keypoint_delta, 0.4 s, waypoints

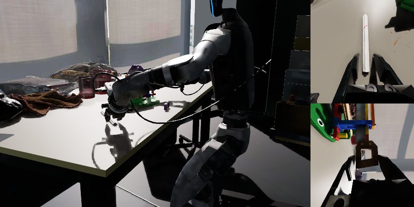R 41 214 1291, -98 0 21, 0 -100 1, 52. L -142 299 923, -29 70 65, 91 0 41, 31. Camera 312, 0 26 97, 100 0 0

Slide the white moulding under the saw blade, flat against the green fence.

R500500500500459502500540500 L500502499492502494509502502
